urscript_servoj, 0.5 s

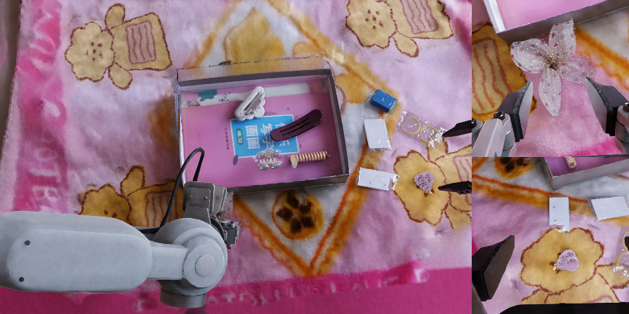R joints 5 26 -67 76 41 2 -53, 472 -250 132, 11 61 -79, 99 -17 0, 99. L joints -9 -43 90 -117 -116 -2 -57, 370 139 72, 37 -5 -93, -12 -99 1, 48. Camera 94 94 1064, 38 1 -93, 2 -100 0
servoj([0.0806, 0.4584, -1.1624, 1.3323, 0.7211, 0.0319, -0.9213]) # right
rq_move(3) # right
servoj([-0.1608, -0.7536, 1.5696, -2.0484, -2.0263, -0.0351, -0.9881]) # left
rq_move(134) # left

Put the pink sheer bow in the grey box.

rq_move(1) # right
servoj([-0.0923, -0.7797, 1.6097, -1.9515, -1.9548, -0.0612, -0.9124]) # left
rq_move(143) # left
